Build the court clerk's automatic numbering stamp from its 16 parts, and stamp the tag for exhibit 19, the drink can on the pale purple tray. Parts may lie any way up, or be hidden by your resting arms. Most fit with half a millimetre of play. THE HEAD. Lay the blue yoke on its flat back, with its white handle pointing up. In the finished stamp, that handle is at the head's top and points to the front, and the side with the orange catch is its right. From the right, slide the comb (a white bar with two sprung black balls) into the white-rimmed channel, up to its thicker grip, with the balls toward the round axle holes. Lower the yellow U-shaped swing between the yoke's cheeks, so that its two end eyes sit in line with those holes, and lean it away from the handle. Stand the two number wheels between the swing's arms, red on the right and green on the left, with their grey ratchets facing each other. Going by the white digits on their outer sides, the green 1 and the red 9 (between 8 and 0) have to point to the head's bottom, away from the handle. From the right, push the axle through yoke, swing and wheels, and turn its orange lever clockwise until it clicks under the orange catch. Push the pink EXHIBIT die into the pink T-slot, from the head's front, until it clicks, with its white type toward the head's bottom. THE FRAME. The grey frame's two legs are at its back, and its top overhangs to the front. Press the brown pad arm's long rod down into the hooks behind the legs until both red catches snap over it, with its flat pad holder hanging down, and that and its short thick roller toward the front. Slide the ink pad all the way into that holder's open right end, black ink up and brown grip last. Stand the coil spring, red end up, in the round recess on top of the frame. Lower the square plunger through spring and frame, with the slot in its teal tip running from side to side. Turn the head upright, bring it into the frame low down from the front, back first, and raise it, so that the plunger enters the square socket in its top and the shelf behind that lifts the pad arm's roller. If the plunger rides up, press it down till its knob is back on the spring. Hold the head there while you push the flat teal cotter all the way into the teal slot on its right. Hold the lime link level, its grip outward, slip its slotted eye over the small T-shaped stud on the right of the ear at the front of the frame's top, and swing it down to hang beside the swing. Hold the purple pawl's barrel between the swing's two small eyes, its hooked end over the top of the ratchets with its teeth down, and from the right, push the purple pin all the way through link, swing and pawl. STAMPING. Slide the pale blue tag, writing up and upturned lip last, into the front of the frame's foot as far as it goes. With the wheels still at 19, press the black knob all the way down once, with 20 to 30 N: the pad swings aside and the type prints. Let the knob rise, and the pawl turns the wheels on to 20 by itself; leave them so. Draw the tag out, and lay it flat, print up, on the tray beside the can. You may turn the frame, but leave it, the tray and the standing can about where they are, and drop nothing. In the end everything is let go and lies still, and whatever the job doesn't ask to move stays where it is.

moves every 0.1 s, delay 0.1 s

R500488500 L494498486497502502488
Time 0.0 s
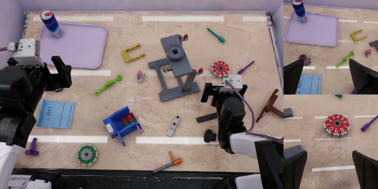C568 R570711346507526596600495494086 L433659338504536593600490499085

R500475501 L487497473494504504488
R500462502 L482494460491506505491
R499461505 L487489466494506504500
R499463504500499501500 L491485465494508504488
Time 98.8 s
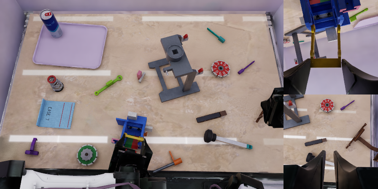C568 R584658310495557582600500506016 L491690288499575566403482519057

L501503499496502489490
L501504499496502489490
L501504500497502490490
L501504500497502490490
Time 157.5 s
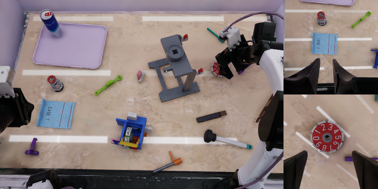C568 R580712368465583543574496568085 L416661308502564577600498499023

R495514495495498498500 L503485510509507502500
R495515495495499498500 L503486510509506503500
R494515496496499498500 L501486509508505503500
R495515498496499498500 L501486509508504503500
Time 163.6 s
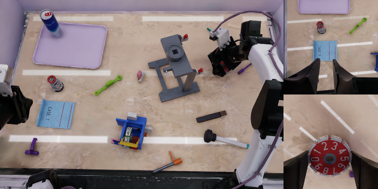C568 R575720371465587536573501568075 L417657311506557582600500493022

R500480500503500500490
R500484501
R500492501
hold
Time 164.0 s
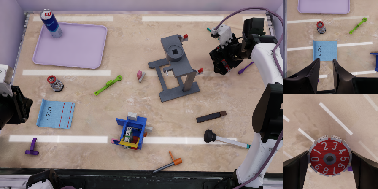C568 R575714371466585539573498568075 L417657311506557582600500493022

R500505499
R500505499
R500505500
R500505500
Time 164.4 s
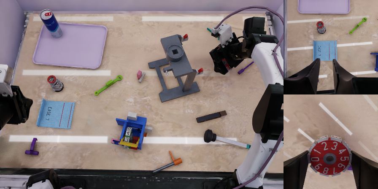C568 R575714371466586539573498568075 L417657311506557582600500493022

R500504500
R500504500
R500504500
R500504500
R500504500
R496490495500498500490 L513507497500503495500
R491477490501496500490 L526514493501505491500
R487464486502495500490 L538521490501508486500
R487461488504495500490 L535522490500508487500
R486449489507494500490 L532520492501506488505
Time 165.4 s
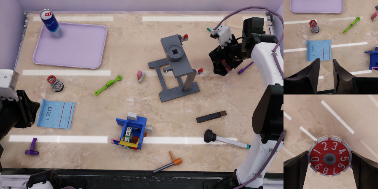C568 R573711368465587535572501570075 L424661308514556582599493488022

R486443489508494500490 L530518493502505488505
R486442487508494499490 L533522492502505488500
R488454489506495500490 L523518494501503491500
R488455487506496499490 L524515495502503490500
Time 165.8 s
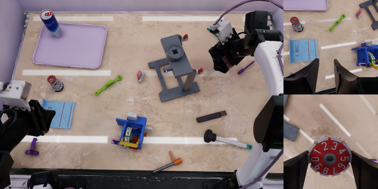C568 R570697366464584540569496572075 L434665304525552582597483481027

R489455486505496499490 L527515495503503489500
R489450484505496498490 L534521493502505487500
R488443484507496498490 L538521490502506487506
R488441483507495498490 L535517492503504486506
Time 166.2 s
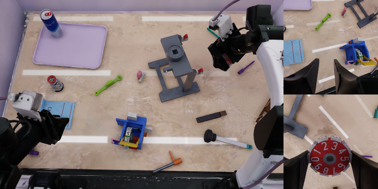C568 R566687364462583541566493574075 L444669300538546580592474472028

R489443481507496498490 L534516495503503486505
R493459484504497498490 L521513500502499489500
R492462483504497498490 L521511501503498489500
R492461482503497498490 L523511500504498488500
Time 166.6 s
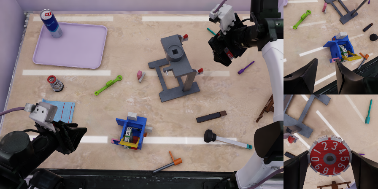C568 R563673361461581544564489576075 L454672296549540578586464464032

R490454481505496498490 L531515495504502487500
R492461484505497498490 L522512498503500490500
R490463483505497499490 L519510502503497489506
R487464481504497500490 L521509503504497488506
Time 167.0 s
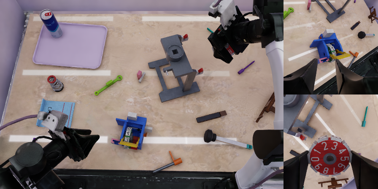C568 R559662358459579546561486578075 L463676292558533575579456458034

R483457480506496502490 L529513497504501487500
R485461483506497502490 L525511497504501489500
R482468481506496503490 L526510498504500489500
R478471479507496504490 L529511497505501489500
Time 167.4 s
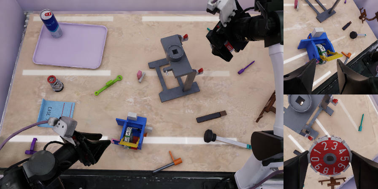C568 R555652355456575549558482579075 L472680289565526571572450452038

R472468477509494505490 L535517492505504488500
R478473481508496505490 L526514496503503492500
R477475479510495506490 L516497504504500492500
R475481478510495506490 L510478510505498491500
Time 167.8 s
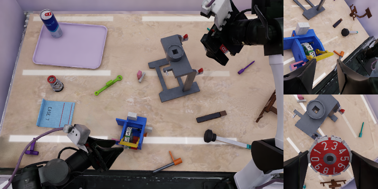C568 R547644348451571551554478581075 L481685285572520566565447446038

R469481475511494507490 L509471511505499490500
R474479482511495506490 L507477508504500493500
R474476483514496507490 L507478507504500494500
R474479483515497506490 L508480506504500495500
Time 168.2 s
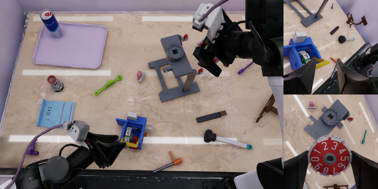C568 R539641340445565552549474583075 L482680288571514569563444446038

R473484481514497505490 L508483506503500496500
R471479480516497506490 L505487505503500497500
R472476482517497508490 L503488504503500497500
R470478482517497509490 L501489502503500497500
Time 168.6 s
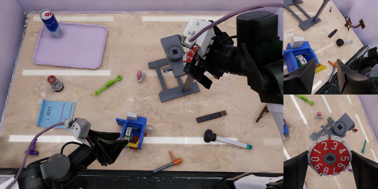C568 R529638330437557553542468585075 L484679289571513569563444447038

R477482490513499507490 L501490501502501498500
R477487491513499508490 L501492501
R475492490513499509490 L501492501
R470499483513498510490 L501495500
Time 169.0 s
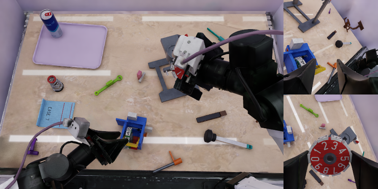C568 R521637322431549552538463585075 L484677290571512569562443446038

R477493488512499509490 L501497499
R480495493513500511490 L501498500
R481503496513501511490
R478517492512500511490
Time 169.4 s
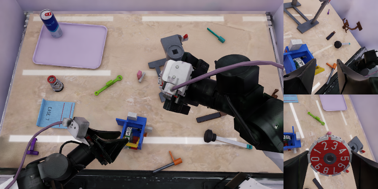C568 R514640315425542551534459584075 L484676290572511569561443445038

R481509494510500510490
R484506499510502511490
R486507502510503513490
R484519497509501512490
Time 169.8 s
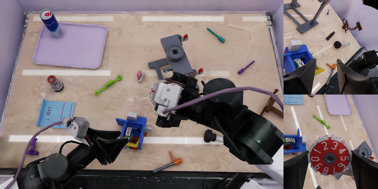C568 R508650310421537549531456584075 L484676290572510569561443445038

R488513499508501511490
R487510500508502512490
R486510500509502513490
R484518495509501513490
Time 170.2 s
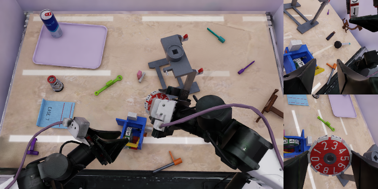C568 R505660307418533547530456584075 L484676290572510569561443445038

R488511498508501511490
R487509500508501512490
R486508500508501513490
R484515496507501513490
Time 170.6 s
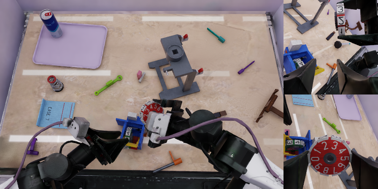C568 R501670304415528544529454584075 L484676290572510569561443445038

R487511497506501511490
R488505500506502511490
R489501502506502511490
R490504500505502510490
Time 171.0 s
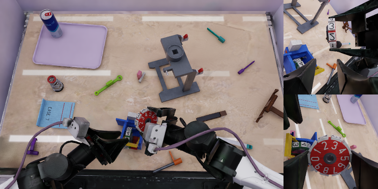C568 R498677300412523542528453584075 L484676290572510569561443445038

R492505499504501509490
R494503500504502509490
R495500502504502508490
R495499502503502508490
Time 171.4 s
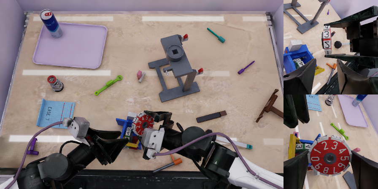C568 R496682299411521540527453584075 L484676290572510569561443445038

R495499501503502507490
R496501501503502507490
R497502500502502506490
R499499502502503506490
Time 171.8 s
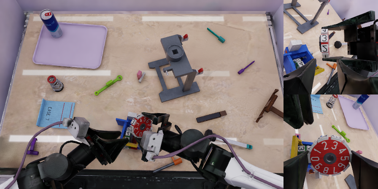C568 R494683298410518539527452584075 L484676290572510569561443445038

R500496503502503505490
R500495503502503505490
R501496503501504505490
R501497503501504505490
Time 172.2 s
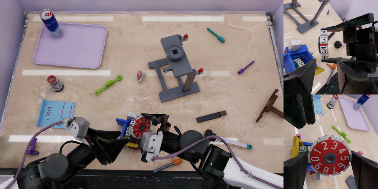C568 R494683298410517539527452583075 L484676290572510569561443445038

R501497503501504504490
R501497504501503504490
R500496504501502503490
R500496502
